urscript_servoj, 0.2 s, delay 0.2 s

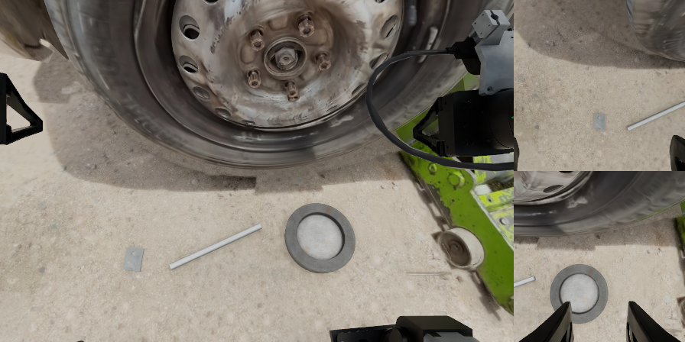R joints -4 66 82 -73 -4 -5, 264 -258 427, 55 3 -84, 4 -100 0, 36. L joints 13 77 99 -84 7 12, 275 289 455, 48 -2 -88, -2 -100 1, 98. Camera 55 7 699, 50 -7 -86, -8 -100 4
servoj([-0.0712, 1.1538, 1.4303, -1.2717, -0.0618, -0.0944]) # right
rq_move(160) # right
servoj([0.2187, 1.3419, 1.7252, -1.4706, 0.1260, 0.2064]) # left
rq_move(0) # left

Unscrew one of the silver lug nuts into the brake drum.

servoj([0.2434, 0.9093, 1.0439, -0.7318, 0.1972, 0.1946]) # right
rq_move(168) # right
